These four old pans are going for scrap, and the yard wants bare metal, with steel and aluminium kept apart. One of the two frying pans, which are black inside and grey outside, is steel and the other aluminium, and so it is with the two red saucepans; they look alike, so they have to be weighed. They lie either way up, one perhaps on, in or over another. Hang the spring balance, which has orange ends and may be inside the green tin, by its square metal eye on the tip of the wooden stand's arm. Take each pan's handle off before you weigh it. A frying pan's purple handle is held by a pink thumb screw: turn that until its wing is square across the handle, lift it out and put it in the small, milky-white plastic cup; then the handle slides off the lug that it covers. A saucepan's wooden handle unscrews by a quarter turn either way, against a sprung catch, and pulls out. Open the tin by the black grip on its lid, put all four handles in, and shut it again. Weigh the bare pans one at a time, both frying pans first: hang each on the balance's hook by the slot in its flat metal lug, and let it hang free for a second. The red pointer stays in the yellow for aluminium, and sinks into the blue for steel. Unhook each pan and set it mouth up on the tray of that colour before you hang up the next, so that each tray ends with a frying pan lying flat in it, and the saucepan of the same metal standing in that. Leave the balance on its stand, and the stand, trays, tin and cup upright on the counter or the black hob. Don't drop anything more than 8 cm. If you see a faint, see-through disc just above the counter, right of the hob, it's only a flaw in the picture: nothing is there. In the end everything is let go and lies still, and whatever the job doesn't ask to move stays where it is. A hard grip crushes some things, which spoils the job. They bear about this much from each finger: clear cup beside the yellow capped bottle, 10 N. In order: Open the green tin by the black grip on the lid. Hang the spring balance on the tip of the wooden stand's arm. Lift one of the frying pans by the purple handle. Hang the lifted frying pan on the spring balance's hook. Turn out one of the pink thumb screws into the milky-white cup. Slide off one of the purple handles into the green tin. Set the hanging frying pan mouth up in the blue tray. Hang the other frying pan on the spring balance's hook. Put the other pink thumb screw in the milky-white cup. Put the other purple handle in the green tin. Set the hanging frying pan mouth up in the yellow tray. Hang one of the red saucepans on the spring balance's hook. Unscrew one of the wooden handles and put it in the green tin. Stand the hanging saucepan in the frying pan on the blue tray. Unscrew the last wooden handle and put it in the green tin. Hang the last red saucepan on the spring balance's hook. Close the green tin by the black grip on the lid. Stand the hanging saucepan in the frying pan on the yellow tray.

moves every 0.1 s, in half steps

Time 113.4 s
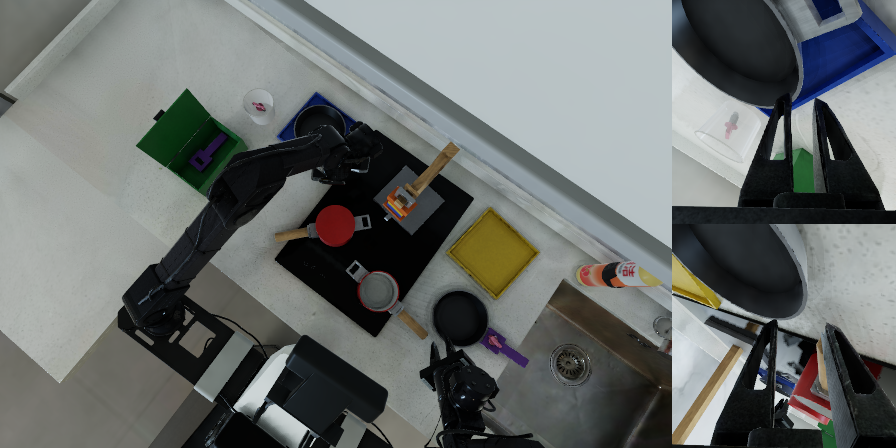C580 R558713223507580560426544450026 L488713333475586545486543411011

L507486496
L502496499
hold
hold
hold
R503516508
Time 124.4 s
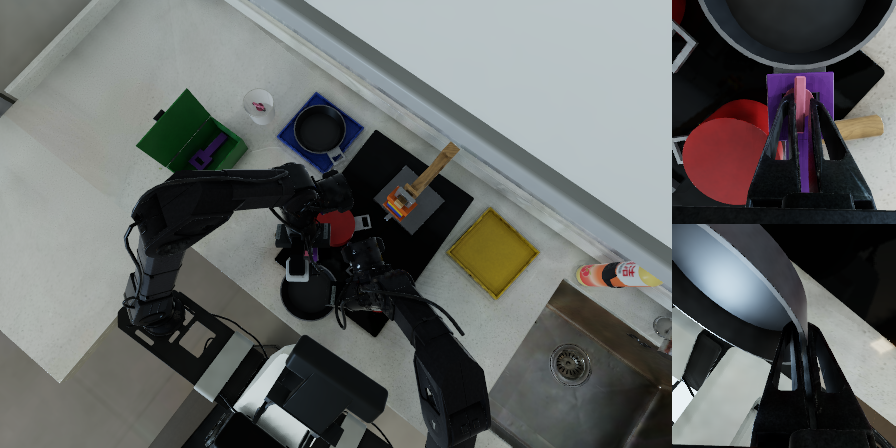C580 R499709246456589488589543486003 L485699270506593463400505498006

L496500501500462493496
L497498499499464491496
L497498499497464492496
L497498499497464492496
L497500499500464493496
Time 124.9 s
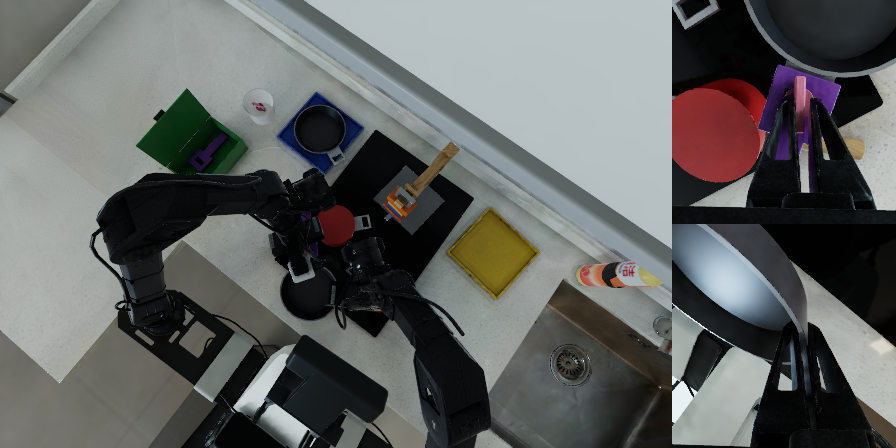C580 R499709246456589488589543486003 L485699271521592466406510468006

L497500499500464493496
L496498498499464491496
L494498499497462492496
L494500499497464492496
L496500498500464493496
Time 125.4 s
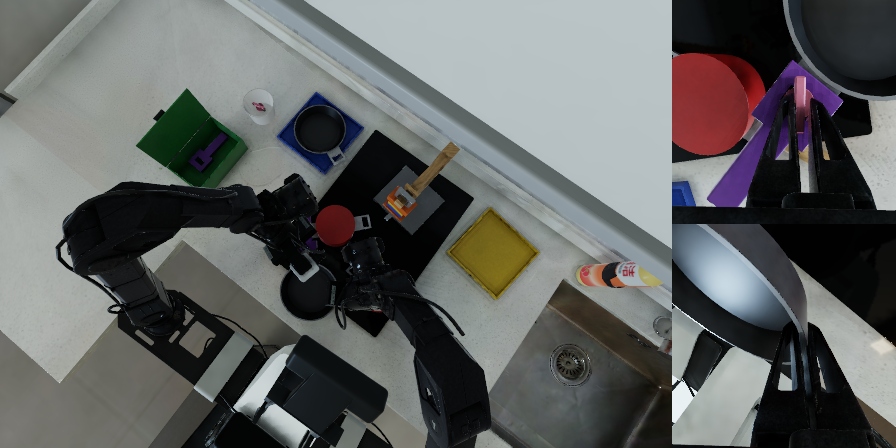C580 R498709246455589488589543486003 L485699271538589476426514435006

L496500498498464494496
L493500497500464493496
L495500496500464493496
L493502497499466496496
L495502496498466494496
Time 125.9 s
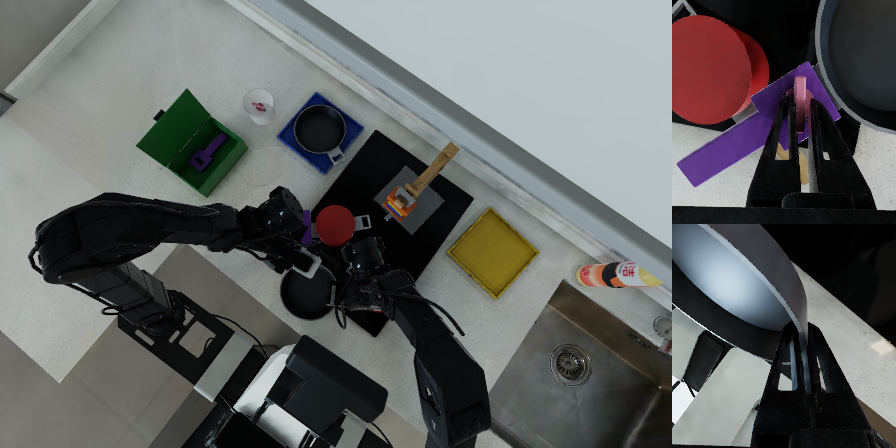C580 R498709246455589489589543486003 L485698271549587488450516415006

L495502496498464494496
L494502494499464496496
L494502494499466496496
L494500494498466494496
L494500494498466494496
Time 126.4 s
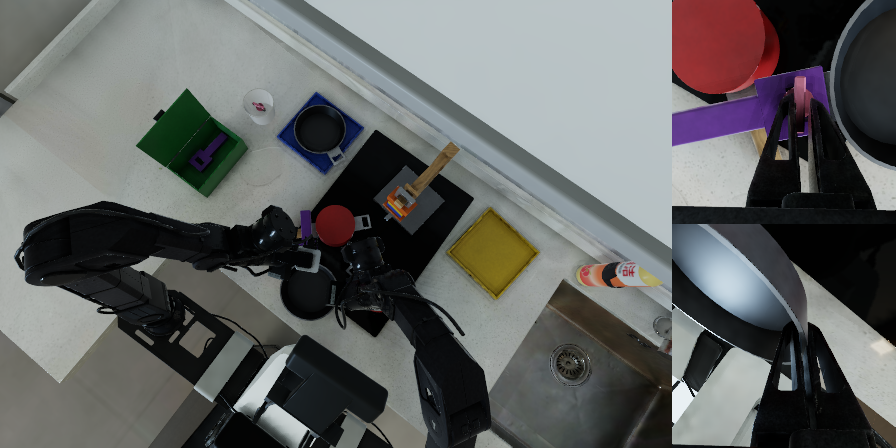C580 R498709246455589489589543486003 L485698271555583506487516402006

L495502496498466494496
L497500495498466494496
L497500495501482497496
L497502495
L498500497
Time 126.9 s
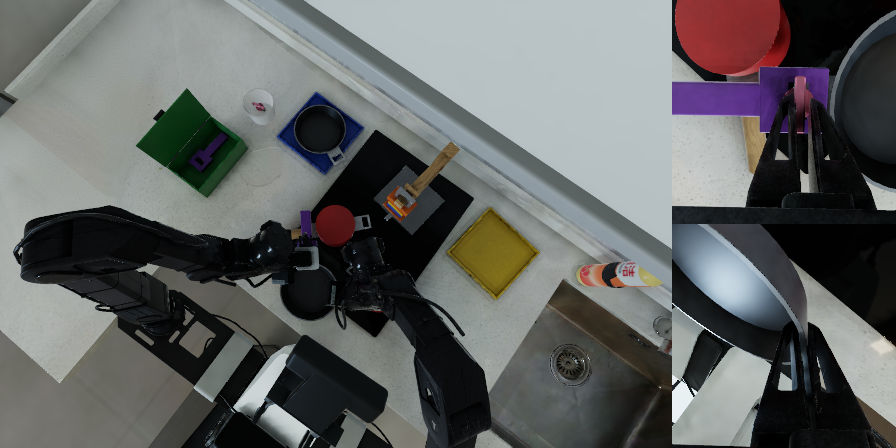C580 R499709246455589488589543486003 L484698271555582516506515401006

hold
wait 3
L496502498
L494502499
L494502499
L497502499
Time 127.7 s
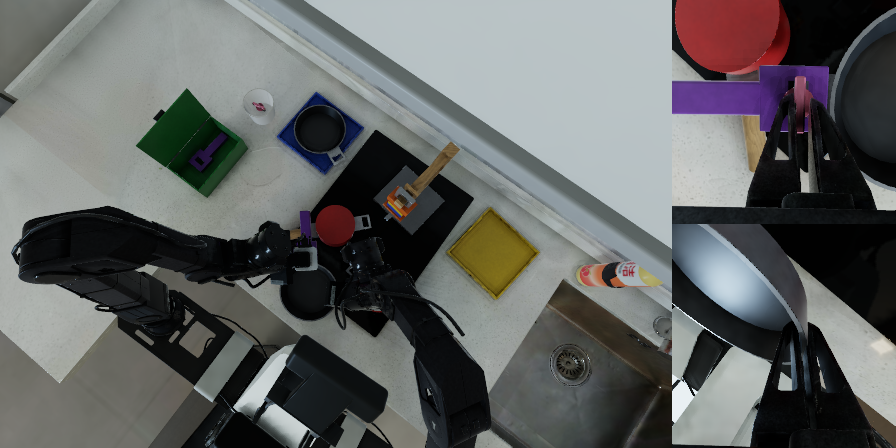C580 R498708246455589488589543486003 L484698271556582516505516401006

hold
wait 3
L494502499499502488496
L492500498501504477496
L489500498501504473496
L489500498501502473496
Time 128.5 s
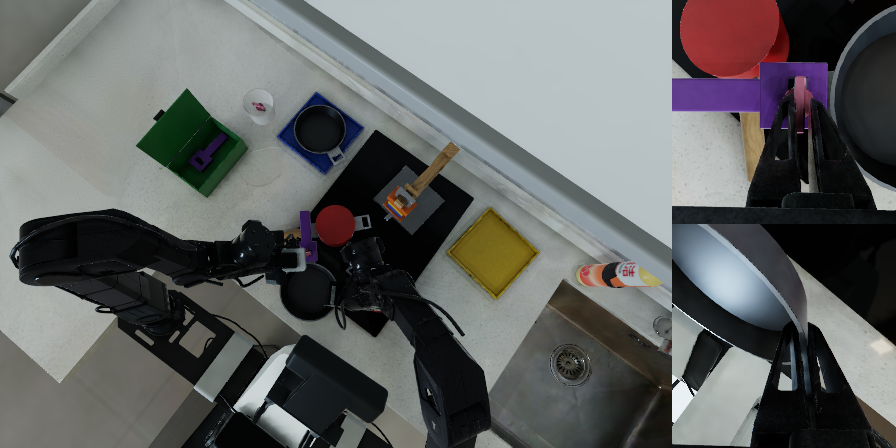C580 R498708246455589488589543486003 L483698271566574515505516401006

L497500499500500483496
L504500499
L506496498
L504492499
L502488499
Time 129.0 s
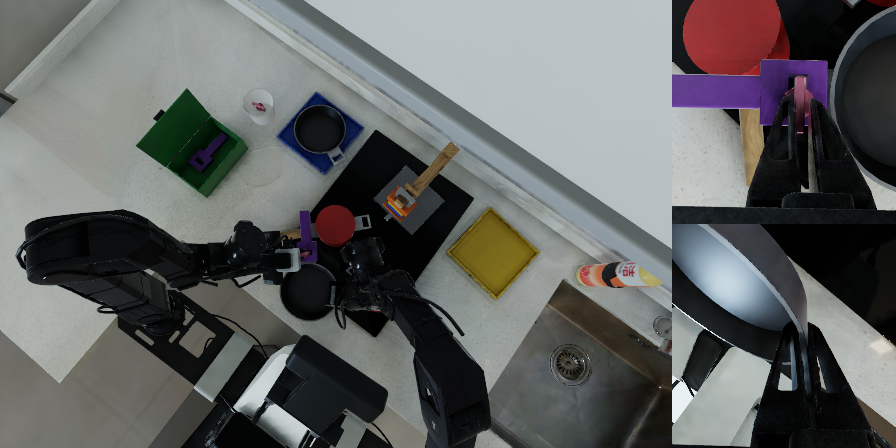C580 R498709246455589488589543486003 L482698271570569515506516401006

L499488498
L501484497
L504478495
L507474496
R506504501 L508472497
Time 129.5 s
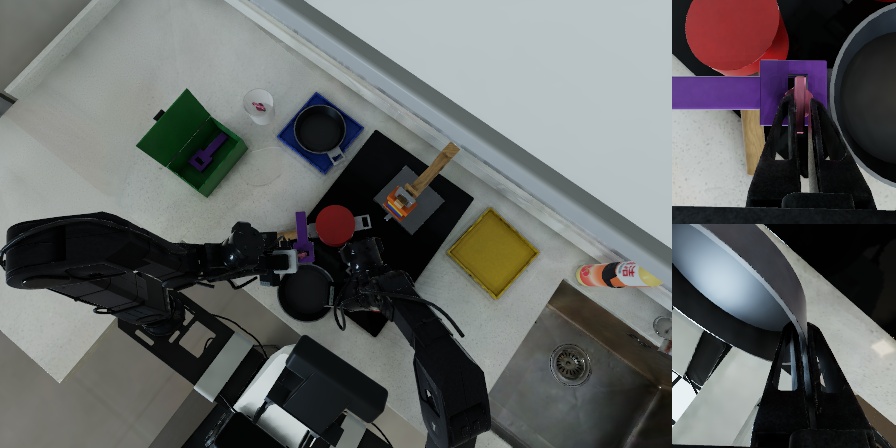C580 R497708245454588488589545487003 L480697270569571515506516401006

R506506501 L508478497
R506506501 L511482498498502494496
R506506501 L512486499498502494496
R506506501 L512486499500500493496
R504506499 L512486499500500493496
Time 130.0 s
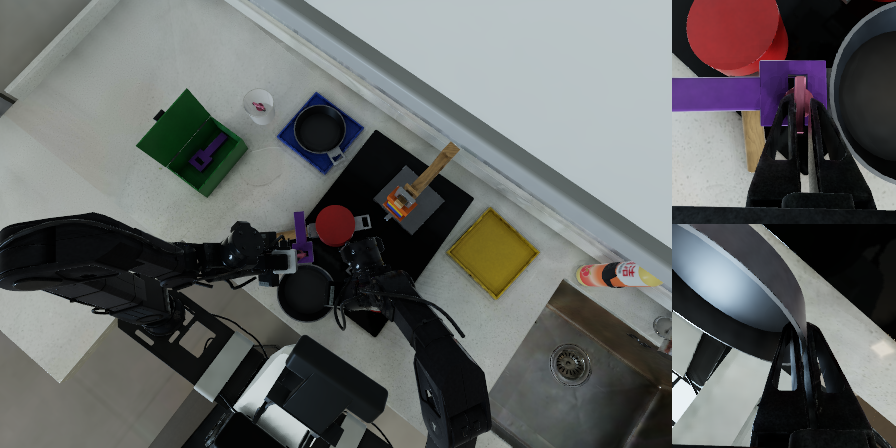C580 R497707246454588489589545487004 L480696270568571515505516401006

R504504499 L511486498500502493496
R502504499 L509488499
R502504499 L509490499
L507492500
L507492500
L504494499
L504494499
L504494499
L504496499
L503496501
L503496501
L503496501
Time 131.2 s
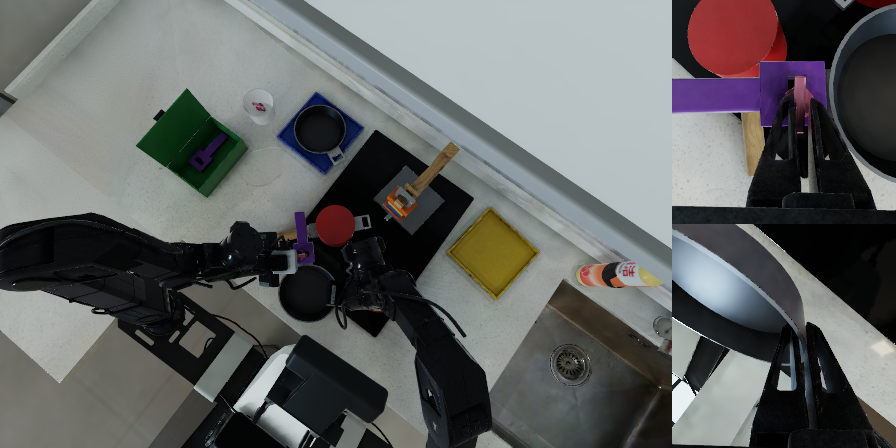C580 R498708246455588489589544486004 L481695269570570514505515401006

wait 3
L504504502499498506496
L504510502499498513496
L505514504500496514496
L505518504501496516496
R494496499 L503520505500496517496
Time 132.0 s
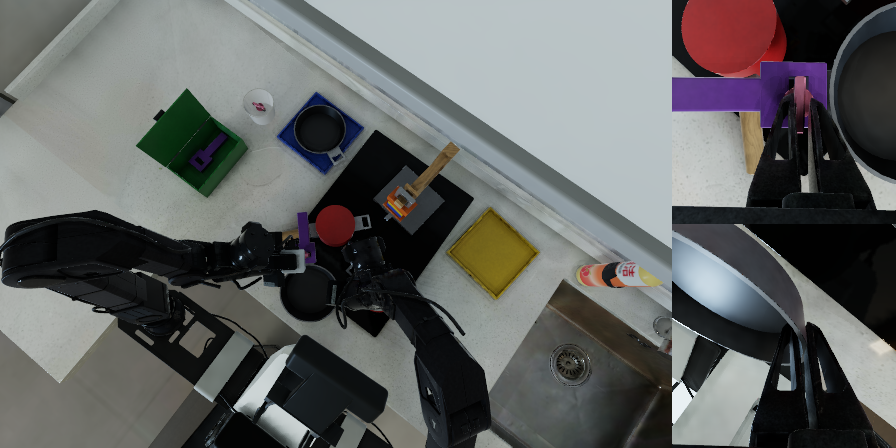C580 R499709246456589488589542486004 L483696270564575515505515401006

R494494499 L501520504498498518496
R496490501 L492528506501496523496
R496486498 L481540508503494529496
R497488499 L478536507501496523514
R499492498 L476528507502496518514
